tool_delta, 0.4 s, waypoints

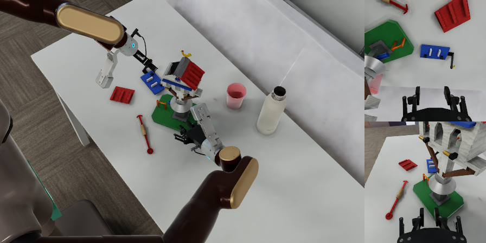R 14 1118 608, -49 48 73, 84 2 55, 22. L -116 1051 815, 32 90 30, -70 0 72, 50. Camera 1218, 0 87 49, 100 0 0

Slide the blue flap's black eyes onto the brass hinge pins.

R500500500500500500501 L542519609507503516501
